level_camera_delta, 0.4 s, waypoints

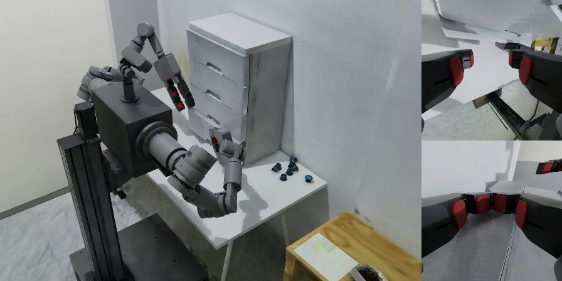R 18 1223 1785, -26 43 87, -26 -89 36, 1. L -136 1079 1906, 43 82 -36, 45 -55 -70, 106. Camera 1316, 0 56 83, 100 0 0

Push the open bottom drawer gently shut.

R510498507500501500499 L497501505500498501501
